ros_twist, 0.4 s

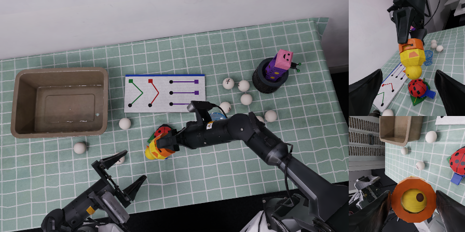R 236 6 215, 3 78 -63, 11 -63 -77, 61. L 182 111 213, 53 -83 -17, -81 -43 -40, 80. Camera 123 6 1002, 22 -3 -97, -14 -99 0

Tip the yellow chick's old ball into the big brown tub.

right_twist: {linear: {x: -0.005, y: 0.027, z: 0.008}, angular: {x: 0.18, y: 0.05, z: -0.02}}
right_gripper: {position: 0.050}
left_twist: {linear: {x: 0.013, y: -0.020, z: -0.004}, angular: {x: 0.00, y: 0.00, z: 0.01}}
left_gripper: {position: 0.080}
